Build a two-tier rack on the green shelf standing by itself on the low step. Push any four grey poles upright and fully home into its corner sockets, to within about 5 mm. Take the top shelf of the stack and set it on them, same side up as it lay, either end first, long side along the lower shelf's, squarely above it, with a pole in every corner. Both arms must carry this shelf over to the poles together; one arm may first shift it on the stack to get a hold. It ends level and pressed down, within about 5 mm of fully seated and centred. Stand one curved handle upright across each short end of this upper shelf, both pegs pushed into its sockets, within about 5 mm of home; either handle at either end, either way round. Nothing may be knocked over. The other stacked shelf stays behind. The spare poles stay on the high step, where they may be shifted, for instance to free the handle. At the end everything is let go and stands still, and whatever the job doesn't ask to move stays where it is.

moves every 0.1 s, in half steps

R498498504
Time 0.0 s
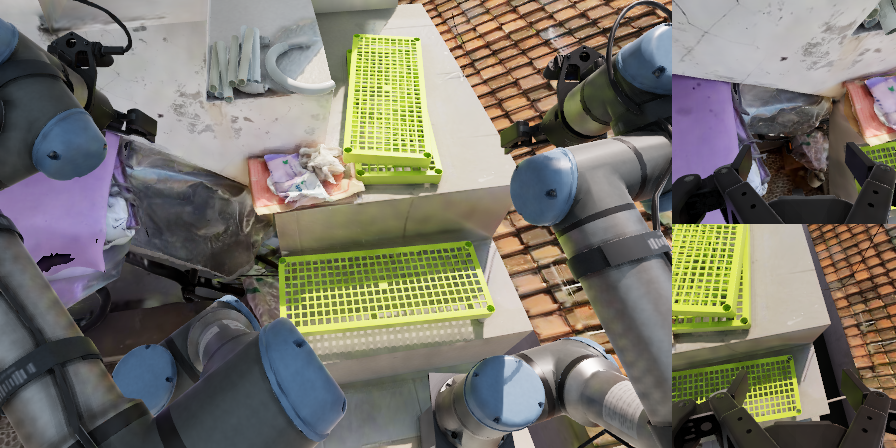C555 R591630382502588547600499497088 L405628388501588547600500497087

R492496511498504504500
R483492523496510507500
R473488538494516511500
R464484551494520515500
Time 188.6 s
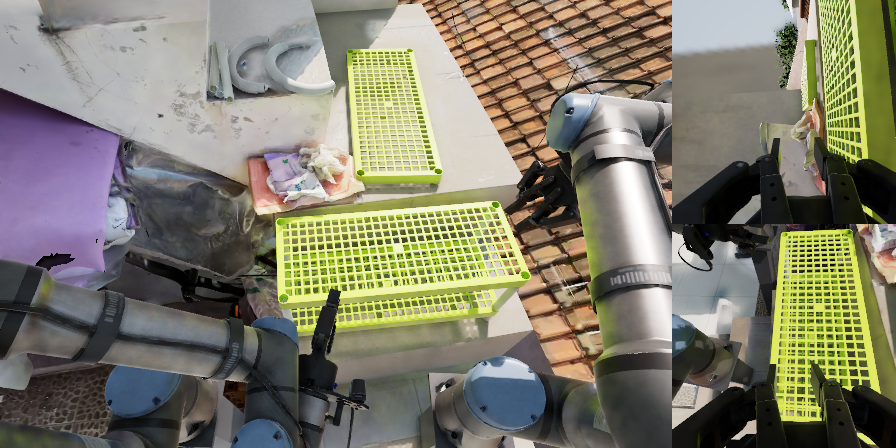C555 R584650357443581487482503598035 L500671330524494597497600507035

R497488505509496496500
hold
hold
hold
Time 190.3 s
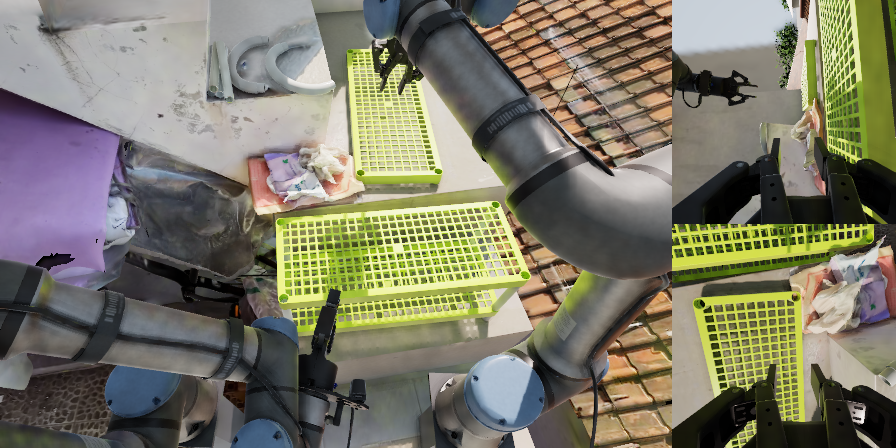C555 R531633431480598505402480503035 L500671330524494597497600507035

R266476596541428487500
R286478584536436487500
R306488551531446489500
R311488536529450493500
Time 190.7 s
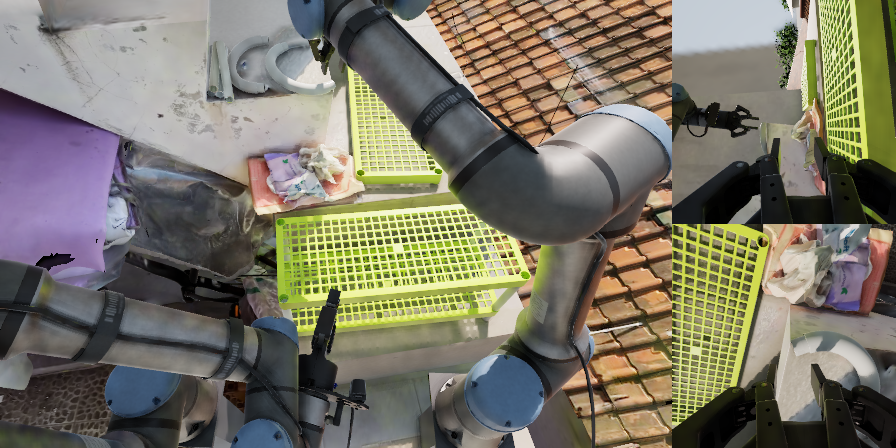C555 R492629445482596520409491460035 L500671330524494597497600507035

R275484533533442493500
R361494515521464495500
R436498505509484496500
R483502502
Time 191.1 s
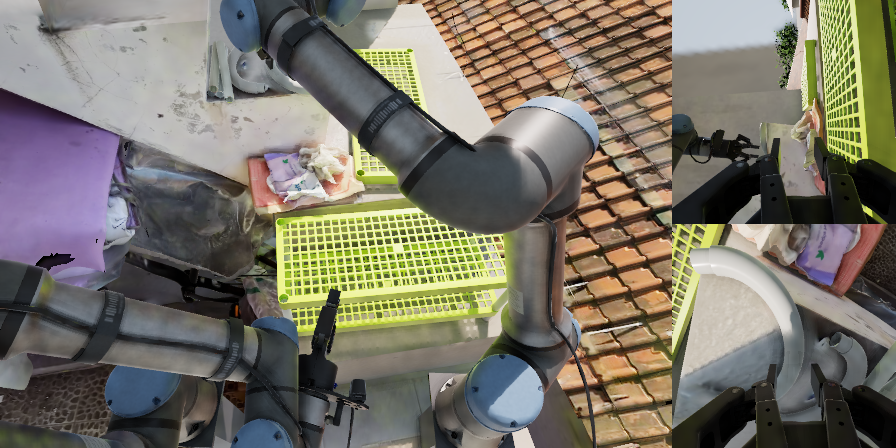C555 R468627448480594527419500441035 L500671330524494597497600507035

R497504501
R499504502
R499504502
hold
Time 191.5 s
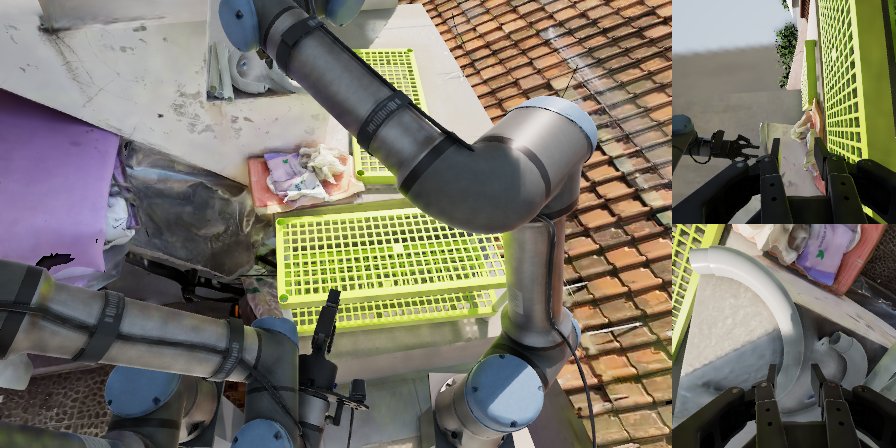C555 R468627448480594527419500441035 L500671330524494597497600507035

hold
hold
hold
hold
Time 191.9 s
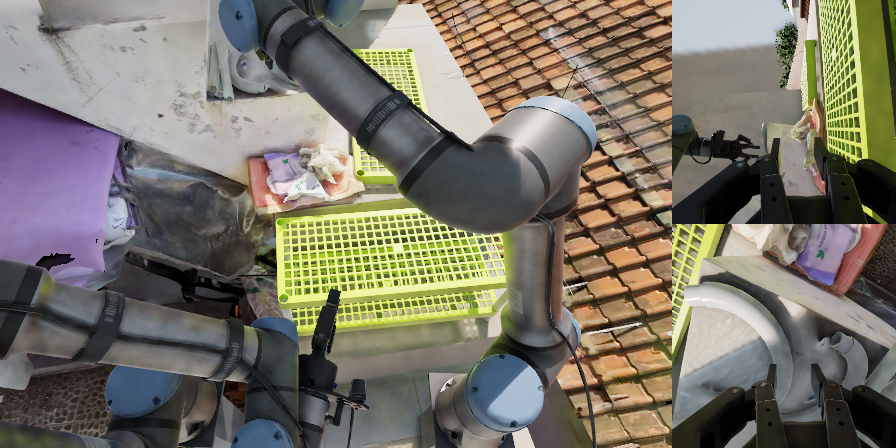C555 R468627448480594527419500441035 L500671330524494597497600507035

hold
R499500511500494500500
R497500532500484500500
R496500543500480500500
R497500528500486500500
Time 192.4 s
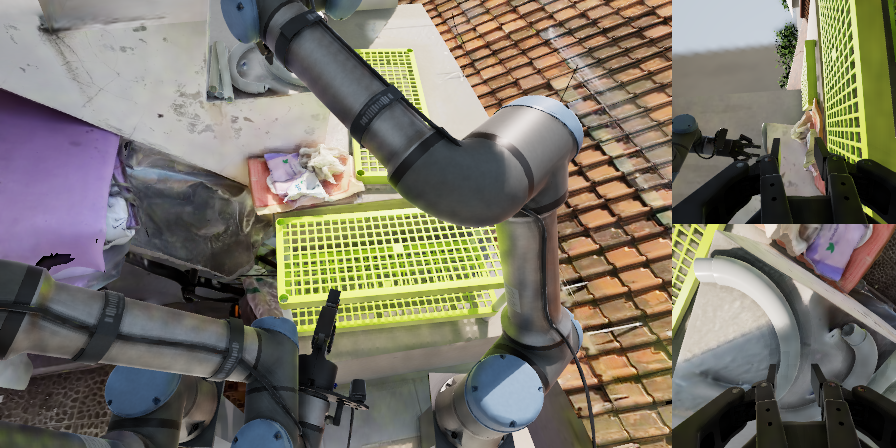C555 R468627452478594526424500435035 L500671330524494597497600507035

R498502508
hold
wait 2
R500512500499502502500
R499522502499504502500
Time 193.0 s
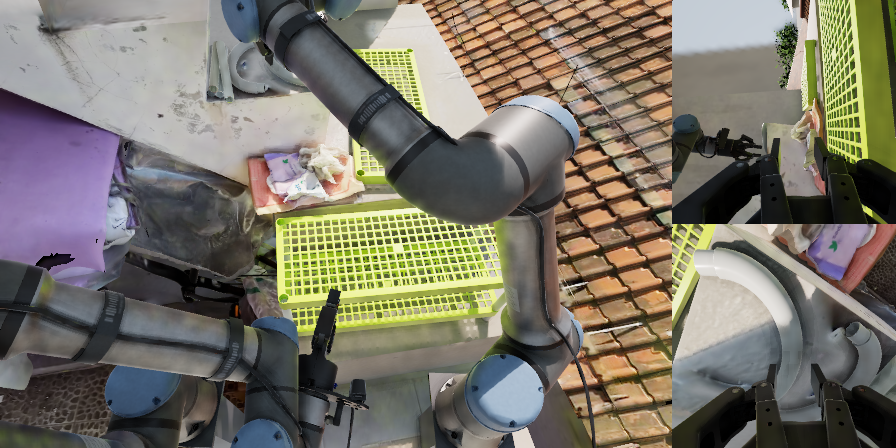C555 R467629454478594525425500434035 L500671330524494597497600507035

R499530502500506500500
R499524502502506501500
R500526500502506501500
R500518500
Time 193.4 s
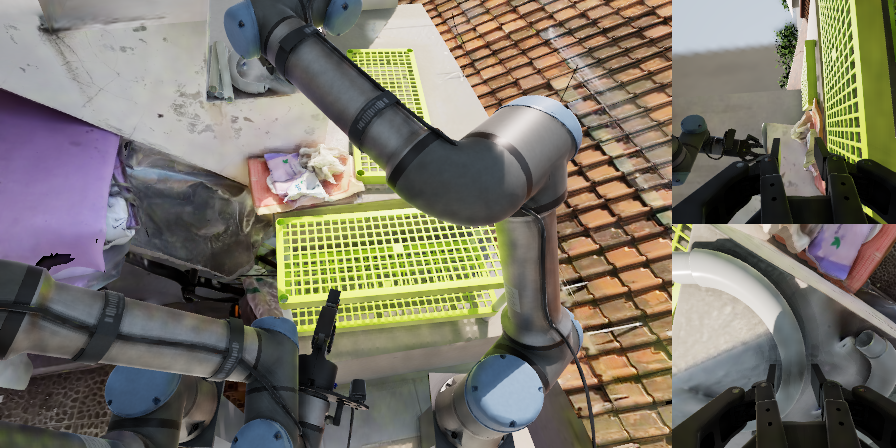C555 R467635454478594526423499436035 L500671330524494597497600507035

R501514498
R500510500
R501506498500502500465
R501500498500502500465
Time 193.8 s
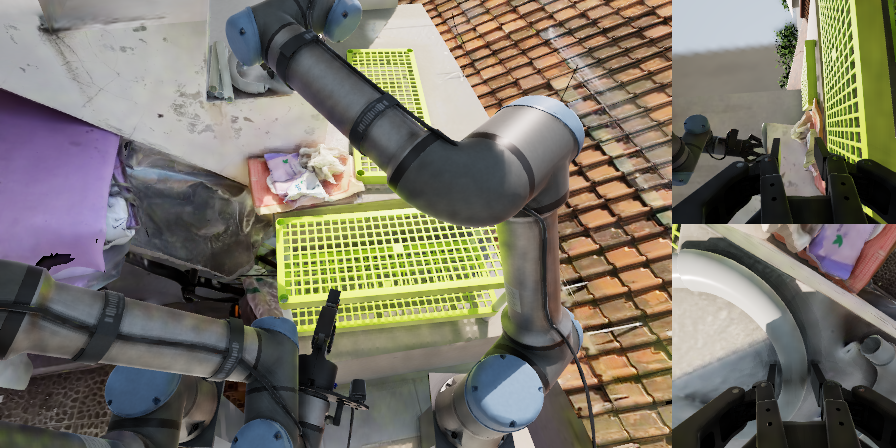C555 R467637455478594526422500437029 L500671330524494597497600507035

R502500496500502500466
R499498497500500500476
R499498497500500500476
R499498497500500500476
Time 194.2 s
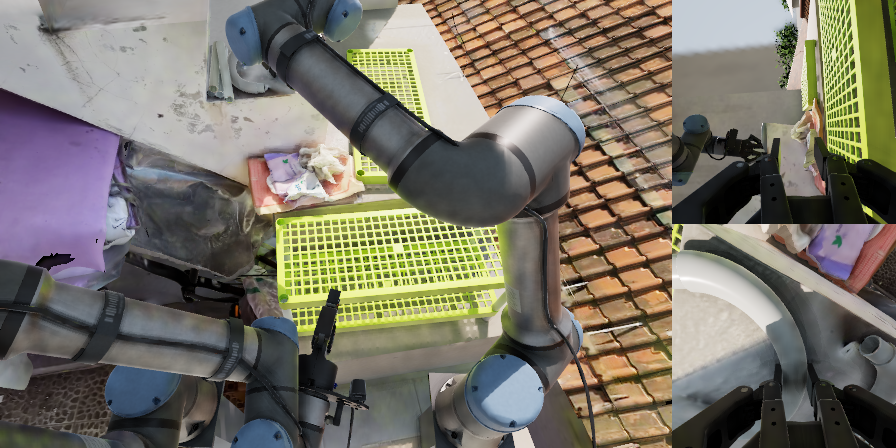C555 R467637454478594526422500438024 L500671330524494597497600507035

hold
hold
hold
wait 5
R501484498
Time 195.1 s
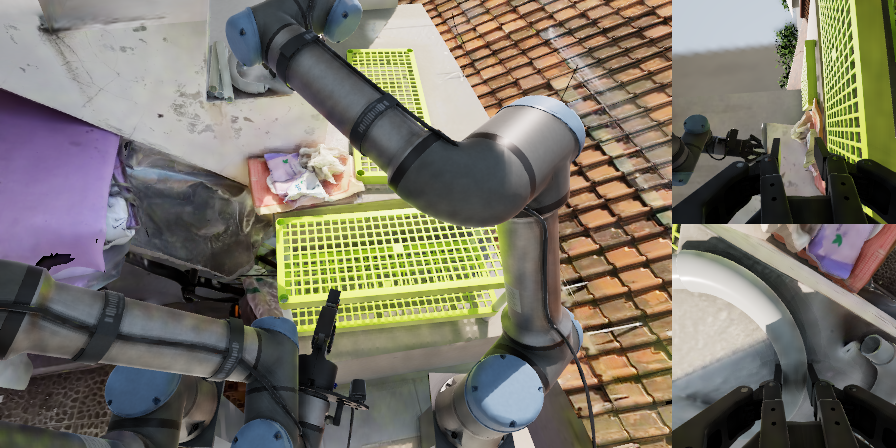C555 R467637454478594527422500438024 L500671330524494597497600507035

R501468498
R518430487
R534408475
R530430477
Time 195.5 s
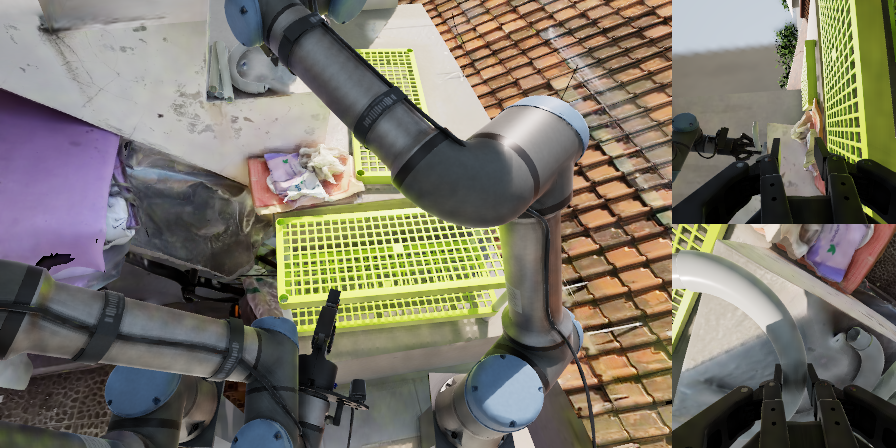C555 R470626452479594526422500438024 L500671330524494597497600507035

R515460490
R503494499
R503494499
R503494499
R501494498
R501496498
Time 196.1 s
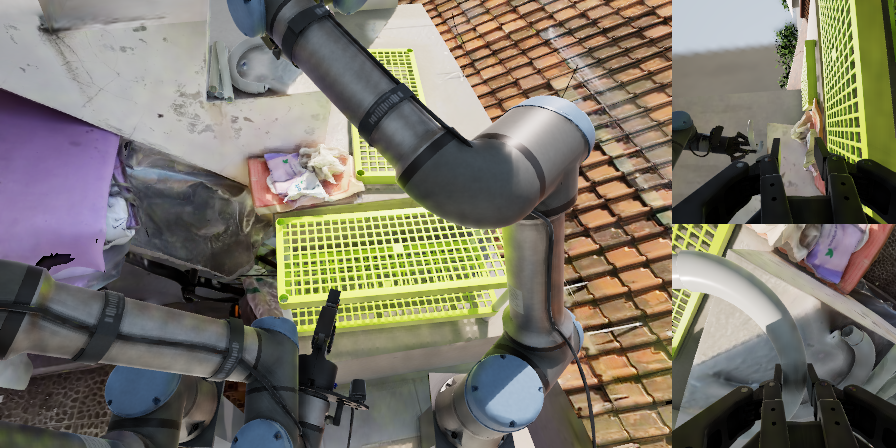C555 R471623451478594527422500438024 L500671330524494597497600507035

hold
hold
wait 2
R510498498498496499490
R538488493495492502490
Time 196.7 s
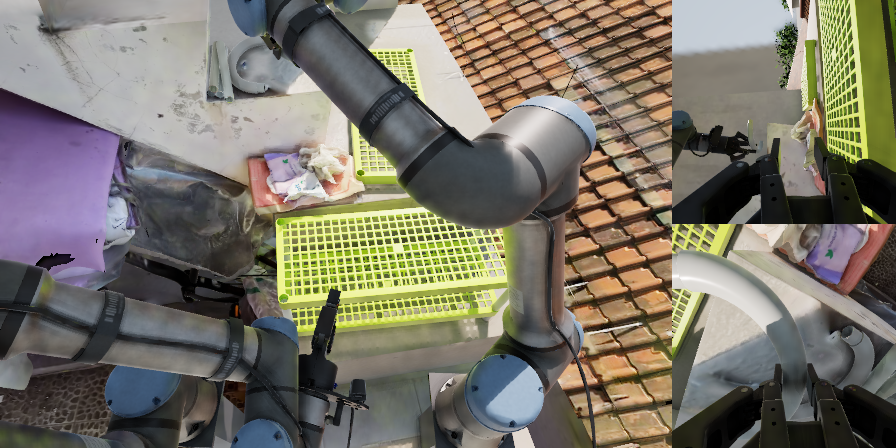C555 R472623451478594526423499437024 L500671330524494597497600507035

R576476484491484504490
R611460470490476511490
R633454457488470514490
R644444445490466519490
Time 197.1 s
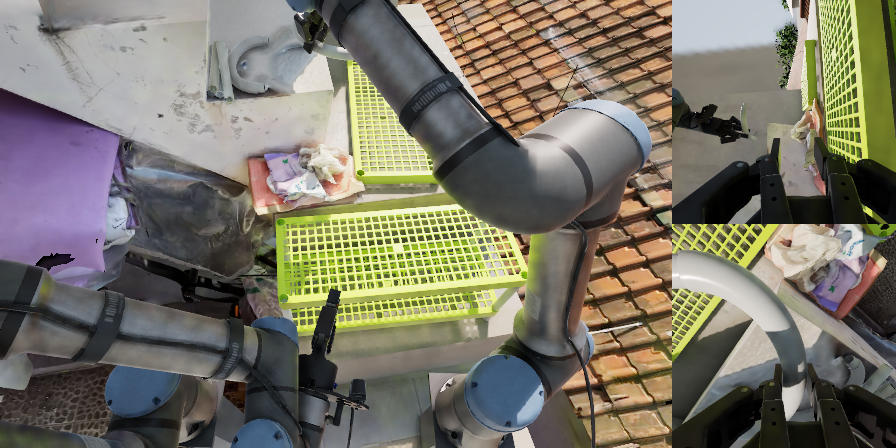C555 R492616445468594516433490426024 L500671330524494597497600507035

R644436436492466523490
R635432429495466527490
R620434427499470527490
R601440433502476526490
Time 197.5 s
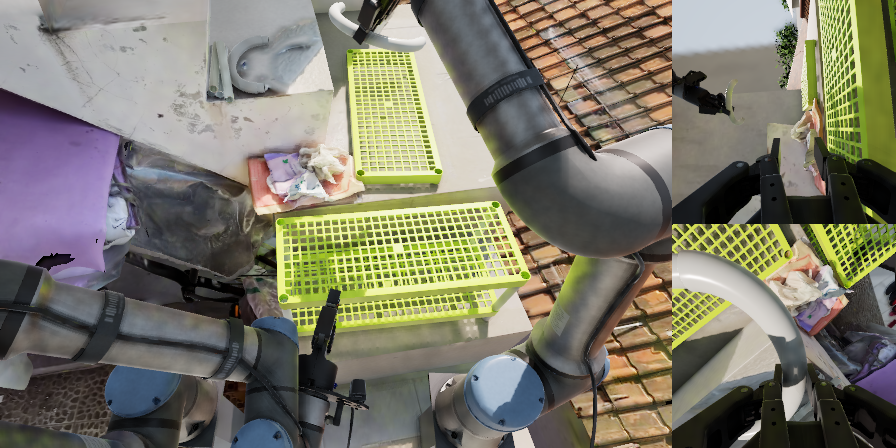C555 R513605434453588506450479416024 L500671330524494597497600507035

R576452445505482521490
R545468465502490513490
R520486483502496505490
R505498496
